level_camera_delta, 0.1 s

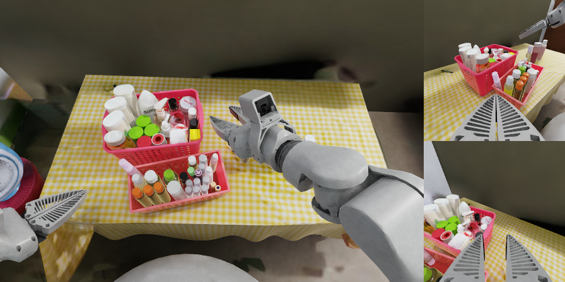R 21 504 348, -42 57 71, 86 0 50, 47. L -307 554 164, 53 53 66, 78 0 -62, 0. Base. Camera 716, -1 88 48, 100 1 0

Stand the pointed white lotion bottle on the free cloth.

R451506518497487498502 L500500500 B500500500
